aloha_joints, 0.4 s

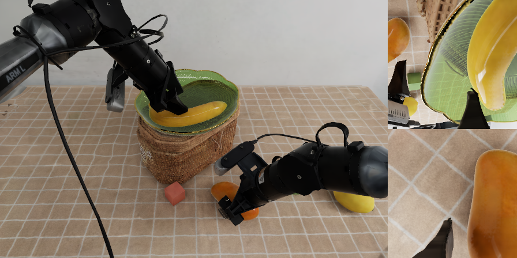R joints 35 98 -52 3 24 -8, 303 -78 47, 32 26 -91, 65 -76 1, 92. L joints -20 111 -112 -24 71 -111, 422 57 226, 24 -49 -84, 97 12 21, 48. Camera 15 27 516, 74 -1 -67, 0 -100 1
[-0.349, 1.943, -1.961, -0.417, 1.245, -1.931, 0.49, 0.609, 1.704, -0.906, 0.048, 0.413, -0.136, 0.93]

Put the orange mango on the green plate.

[-0.338, 1.912, -1.962, -0.424, 1.251, -1.922, 0.49, 0.615, 1.757, -0.884, 0.040, 0.344, -0.106, 0.93]
